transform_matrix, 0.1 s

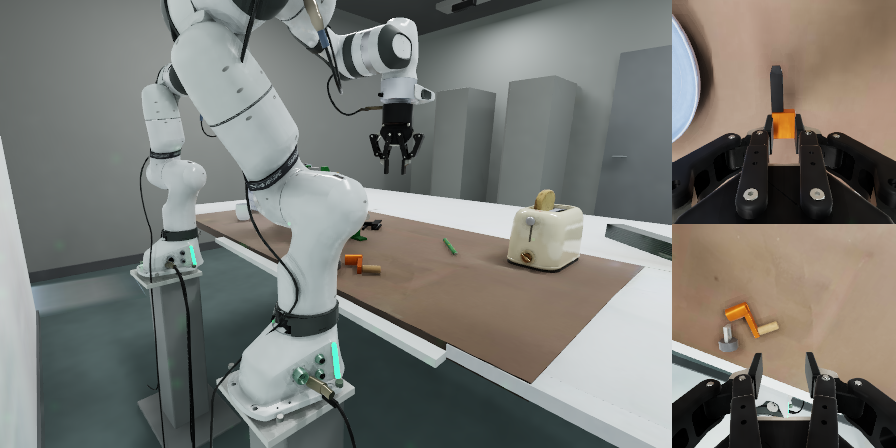R 343 -316 272, -1 0 -100, 42 -91 0, 42. L 447 419 58, 0 2 -100, -100 -3 0, 22. Camera -346 -914 327, 62 75 -22, 77 -64 0
right matrix: 0.907 0.421 -0.007 0.343 0.421 -0.907 0.001 -0.316 -0.006 -0.004 -1.000 0.272; gripper: 0.042
left matrix: 0.030 -1.000 0.004 0.447 -0.999 -0.030 0.019 0.419 -0.019 -0.004 -1.000 0.058; gripper: 0.022

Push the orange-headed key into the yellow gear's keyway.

left matrix: 0.028 -1.000 0.008 0.442 -1.000 -0.028 0.001 0.417 -0.001 -0.008 -1.000 0.066; gripper: 0.000
